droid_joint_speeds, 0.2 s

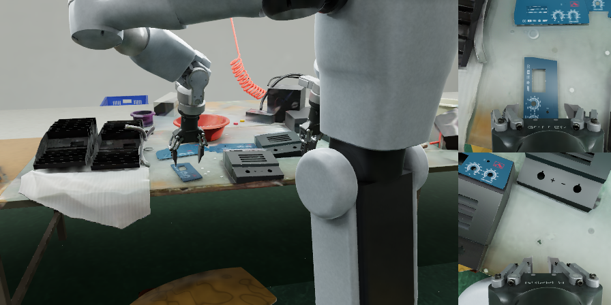R joints 37 57 -113 122 149 5 46, 354 -147 47, 24 2 -97, 8 -100 0, 23. L joints -8 -39 73 -99 -133 31 -53, 498 200 41, 27 -3 -96, -10 -99 0, 73. Camera -522 625 449, 82 -46 -32, -49 -87 0

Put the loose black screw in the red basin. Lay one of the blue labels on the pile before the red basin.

[-0.13, 0.08, 0.02, -0.27, -0.02, -0.09, -0.10, 0.78, 0.10, -0.06, 0.04, 0.08, 0.20, -0.07, 0.13, 0.28]
